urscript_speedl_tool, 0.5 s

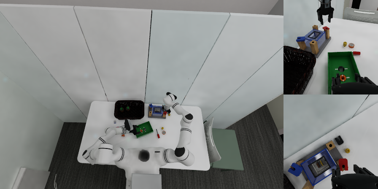R 252 1327 585, 8 99 11, 83 0 -56, 39. L -13 1352 412, 67 70 26, 35 2 -94, 41. Camera 1462, 1 86 50, 100 -1 0

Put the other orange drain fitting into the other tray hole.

speedl(in_tool([0.000, 0.000, 0.000, 0.00, 0.00, 0.00]), a=5) # right
rq_move(94) # right
speedl(in_tool([0.015, -0.011, -0.100, 0.01, -0.68, 0.09]), a=5) # left
rq_move(88) # left
